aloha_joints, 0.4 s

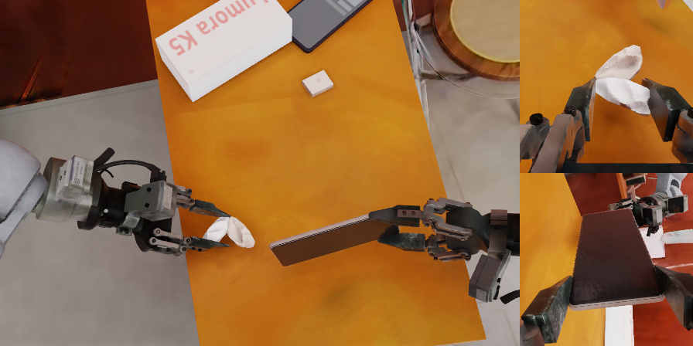R joints -57 -2 -17 120 -42 26 25, 318 -118 136, 31 90 -30, 17 25 95, 73. L joints 16 -36 34 -89 -36 -4 68, 375 75 53, -20 -84 -51, -97 23 1, 40. Camera 115 72 923, 36 -7 -93, -18 -98 0
[0.279, -0.636, 0.599, -1.557, -0.631, -0.073, 1.188, 0.46, -1.002, -0.029, -0.296, 2.087, -0.727, 0.458, 0.439, 0.83]

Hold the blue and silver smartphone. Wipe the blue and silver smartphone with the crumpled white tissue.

[0.277, -0.634, 0.594, -1.556, -0.636, -0.078, 1.187, 0.00, -1.024, -0.004, -0.291, 2.070, 0.121, 0.593, -0.063, 0.37]
